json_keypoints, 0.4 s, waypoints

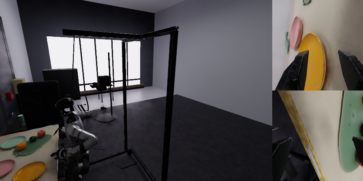R 146 -208 36, 74 25 -62, 67 -29 68, 82. L 158 127 62, 75 -54 -39, -51 -10 -85, 40. Camera -40 1221 850, -42 -87 -26, -90 44 0
{"right": {"points": [56.8, -238.1, 110.6, 111.5, -192.9, 1.2, 179.9, -222.7, 70.5]}, "left": {"points": [67.6, 191.2, 108.1, 142.4, 123.9, 36.2, 173.0, 129.9, 87.3]}}

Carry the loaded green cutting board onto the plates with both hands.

{"right": {"points": [25.6, -281.4, 49.4, 113.4, -263.5, -45.2, 155.6, -272.7, 46.9]}, "left": {"points": [32.7, 195.1, 50.0, 102.8, 104.5, 3.7, 113.2, 102.1, 61.7]}}
